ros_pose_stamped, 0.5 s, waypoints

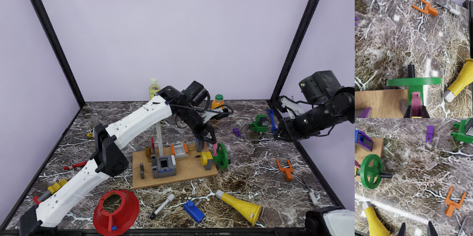R 236 -332 222, 42 21 -88, 27 -96 -10, 22. L 293 -133 142, -15 -66 -74, -93 -17 34, 11. Camera -171 -6 653, 76 1 -65, 0 -100 -1
right_pose: {position: {x: 0.2364, y: -0.3317, z: 0.2217}, orientation: {x: -0.962, y: -0.123, z: -0.229, w: 0.080}}
right_gripper: {position: 0.0221}
left_pose: {position: {x: 0.2934, y: -0.1335, z: 0.1420}, orientation: {x: 0.749, y: -0.554, z: 0.146, w: 0.332}}
left_gripper: {position: 0.0110}

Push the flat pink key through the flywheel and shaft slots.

right_pose: {position: {x: 0.2364, y: -0.3318, z: 0.2214}, orientation: {x: -0.962, y: -0.123, z: -0.229, w: 0.080}}
right_gripper: {position: 0.0224}
left_pose: {position: {x: 0.2936, y: -0.1342, z: 0.1440}, orientation: {x: 0.747, y: -0.558, z: 0.156, w: 0.327}}
left_gripper: {position: 0.0000}
